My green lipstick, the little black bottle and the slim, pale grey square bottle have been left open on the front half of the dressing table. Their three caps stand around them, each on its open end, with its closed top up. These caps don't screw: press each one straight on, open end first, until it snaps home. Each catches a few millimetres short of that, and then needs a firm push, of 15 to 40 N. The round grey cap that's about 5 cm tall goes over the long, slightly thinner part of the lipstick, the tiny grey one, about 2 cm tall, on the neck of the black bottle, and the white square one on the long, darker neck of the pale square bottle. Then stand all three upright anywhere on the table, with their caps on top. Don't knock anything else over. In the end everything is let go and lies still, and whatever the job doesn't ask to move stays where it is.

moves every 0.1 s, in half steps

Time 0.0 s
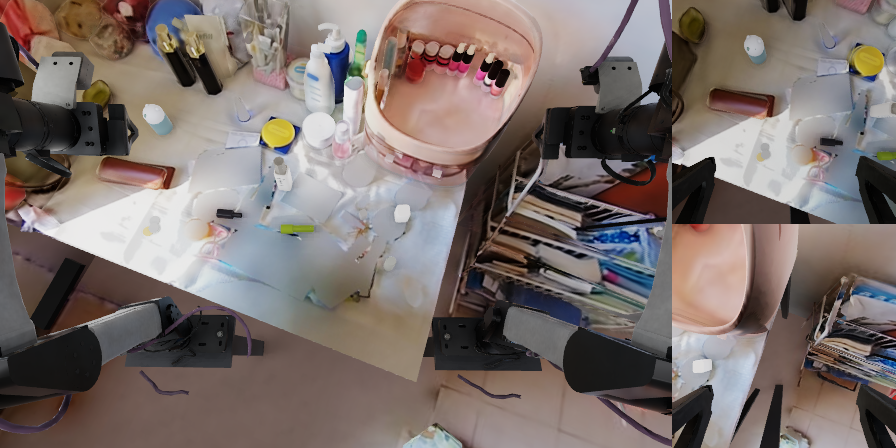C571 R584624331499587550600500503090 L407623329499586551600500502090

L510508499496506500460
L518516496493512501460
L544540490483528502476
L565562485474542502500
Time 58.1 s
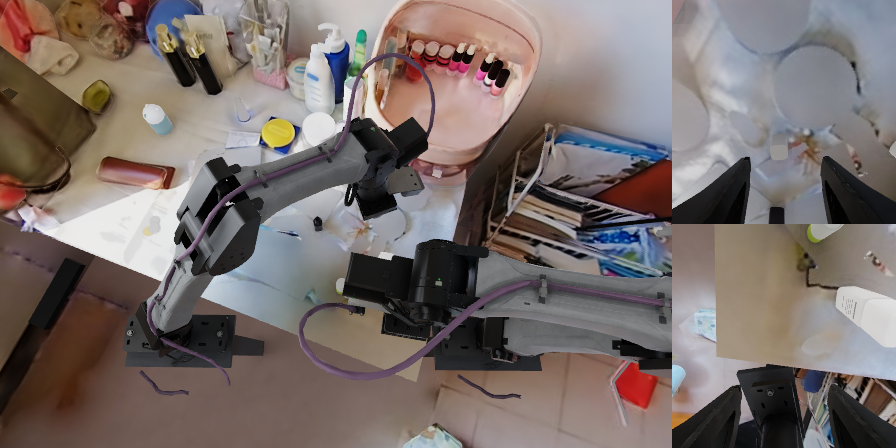C571 R524662270500600500515500599054 L515683325510599502534498406044

L457524488493492526500
L467514493497494519500
L478506499500496513500
L481506501499496511500
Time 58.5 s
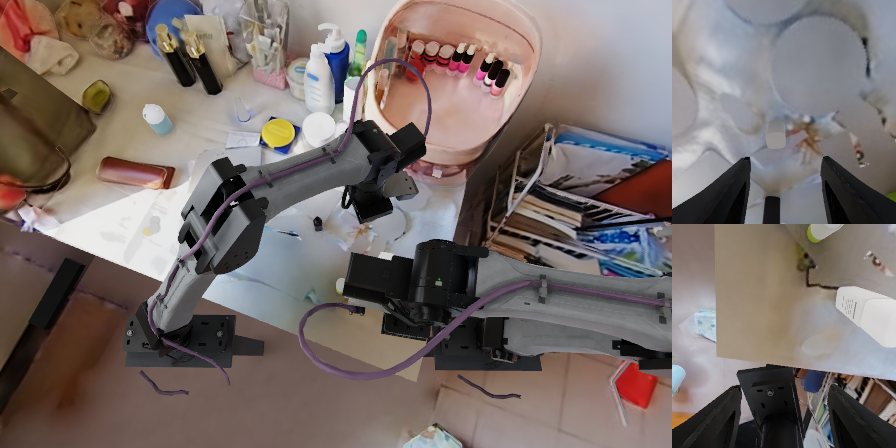C571 R524662270500600500515500599054 L512685323504600500536498407044

L484506500500498509500
L486506501500498509500
L487506502501498507500
L490504501
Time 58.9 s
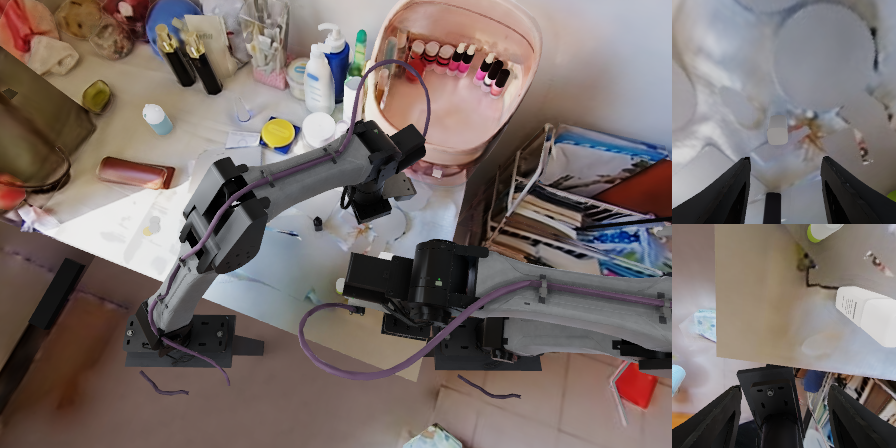C571 R524662270500600500515500599054 L511686323502600499536499407044

L495500502
hold
hold
hold
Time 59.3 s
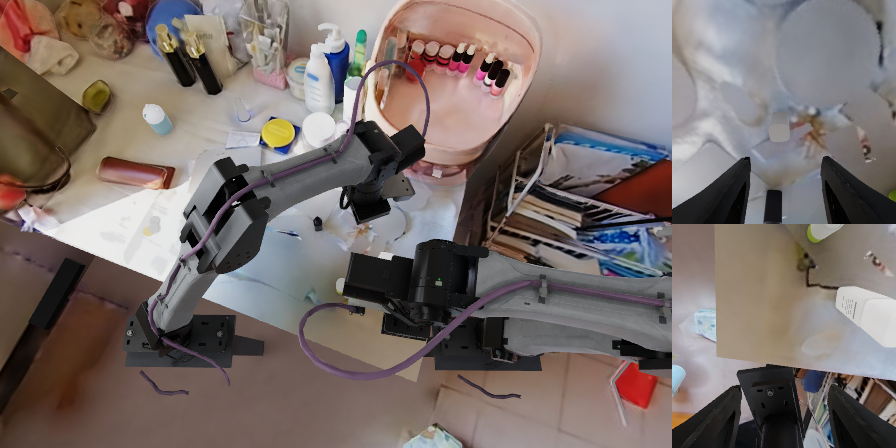C571 R524662270500600500515500599054 L510686323500600500537500407044

hold
L506512506500494500500
L510524510500488500500
L510542510500486500500
L509556509500486500500
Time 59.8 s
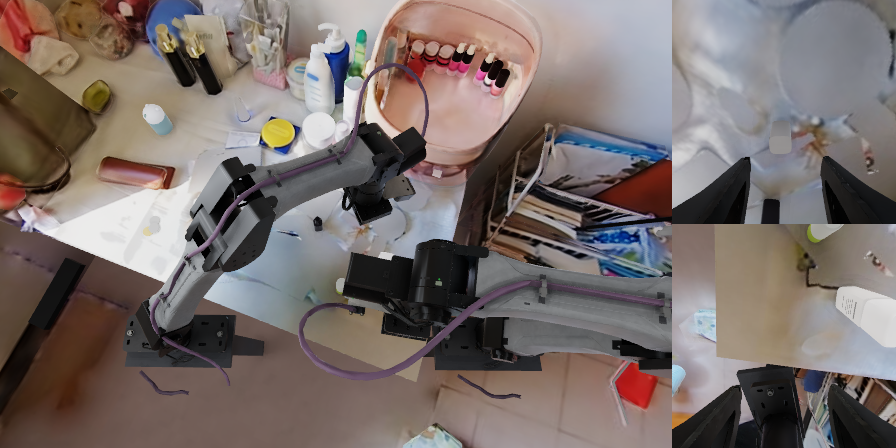C571 R524662270500600500515500599054 L511689324499600499541499409044

L509550509501490498500
L506542506501494498500
L503530504
L502518501
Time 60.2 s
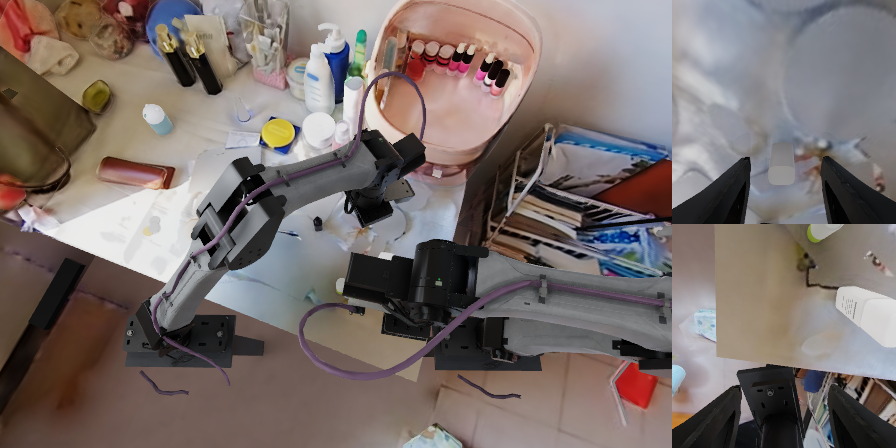C571 R524662270500600500515500599054 L512694325500600499543500410044

L502512501
L500512500
L499512497
L498510499
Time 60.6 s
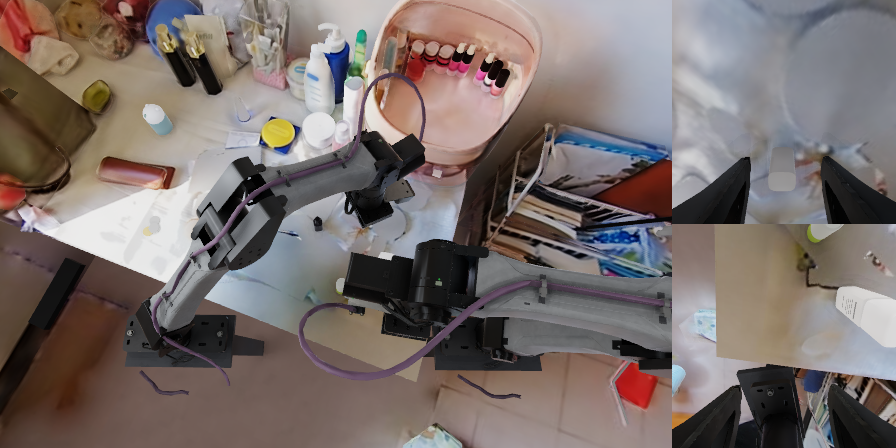C571 R524662270500600500515500599054 L512695325500600500544500410044

L498506499
hold
hold
hold
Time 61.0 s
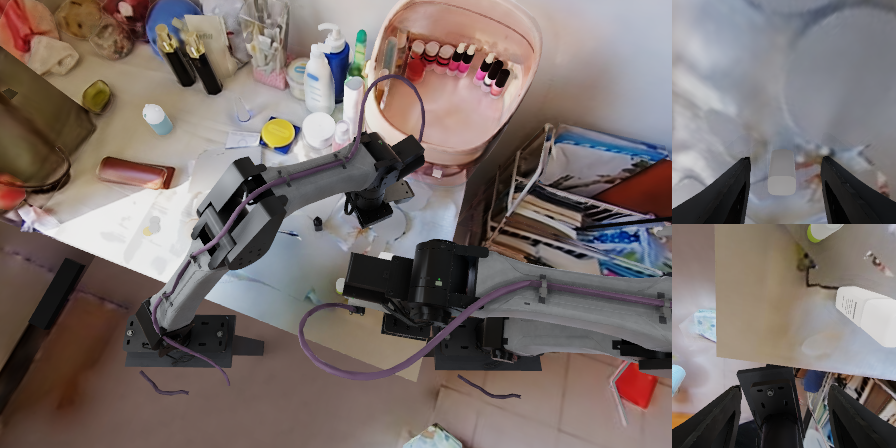C571 R524662270500600500515500599054 L512696325500600500544500410044

hold
hold
L498500499500500500460
L498500499500500500460
L500500500500500500476
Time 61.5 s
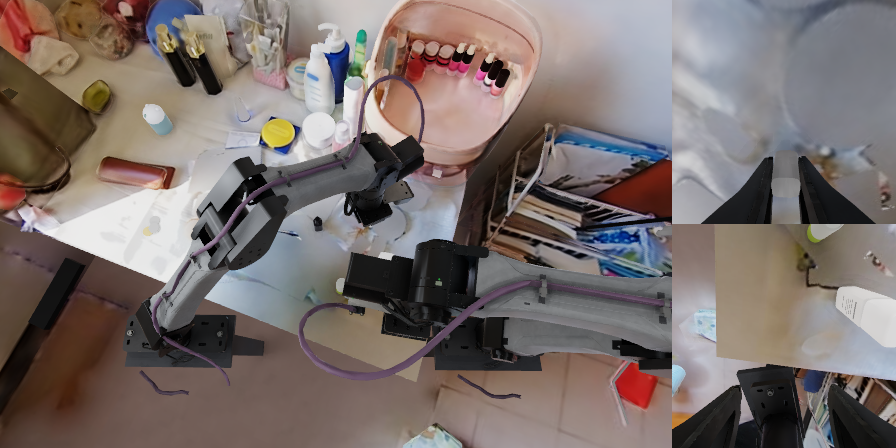C571 R524662270500600500515500599054 L512696325500600499544500410015

L502498501501500498485
L502498501501500498485
L502498501501500498485
L500478500
L498456499
L474422486500510500490
